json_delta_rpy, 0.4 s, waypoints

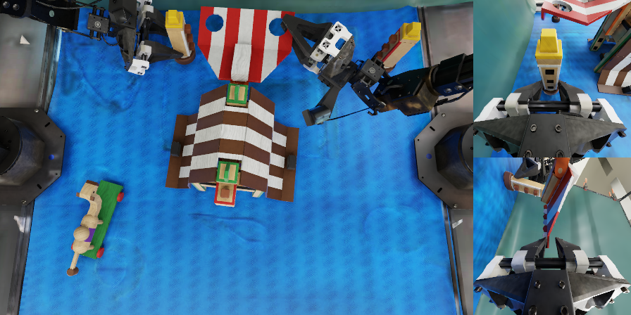R 205 -84 168, 57 81 12, -27 5 96, 19. L 237 139 50, 2 -87 -50, -100 -1 -2, 31. Camera -138 9 678, 20 0 -98, 1 -100 0

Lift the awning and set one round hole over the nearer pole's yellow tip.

{"right": {"position": {"x": -1.7, "y": 4.3, "z": 12.3}, "rotation": {"roll": 0.6, "pitch": -4.3, "yaw": 0.3}}, "left": {"position": {"x": 0.1, "y": 0.0, "z": 0.0}, "rotation": {"roll": 0.0, "pitch": -0.1, "yaw": 0.0}, "grip": 0.00}}
